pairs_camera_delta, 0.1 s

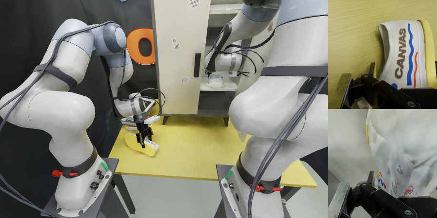R 350 -220 1030, 5 37 93, -99 -8 8, 88. L -106 239 983, 24 97 8, -42 18 -89, 88. Camera 815, -5 -80 -60

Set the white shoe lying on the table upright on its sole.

R: position x=-1 y=+1 z=+1 rotation rx=-0.2 ry=-0.1 rz=+0.2 | L: position x=-1 y=-1 z=-2 rotation rx=+0.0 ry=+0.0 rz=-0.2
